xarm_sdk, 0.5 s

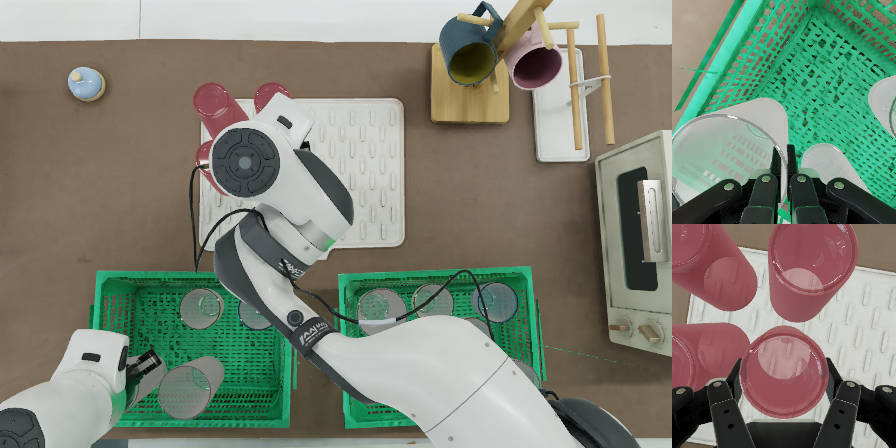R 656 86 122, 29 5 -95, 17 -99 0, 68. L 291 300 127, -1 8 -100, 57 -82 -7, 7. Camera 453 -16 879, 11 -2 -99, -1 -100 2
right.set_servo_cartesian([656.1, 85.8, 121.8, -179.9, -17.3, 9.7])
right.set_gripper_position(661)
left.set_servo_cartesian([290.8, 299.5, 126.8, -175.7, -2.0, 34.8])
left.set_gripper_position(65)

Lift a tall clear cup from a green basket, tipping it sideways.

right.set_servo_cartesian([657.4, 84.5, 133.3, -179.9, -17.3, 9.7])
right.set_gripper_position(779)
left.set_servo_cartesian([292.3, 289.9, 142.8, -176.1, 0.0, 34.8])
left.set_gripper_position(4)
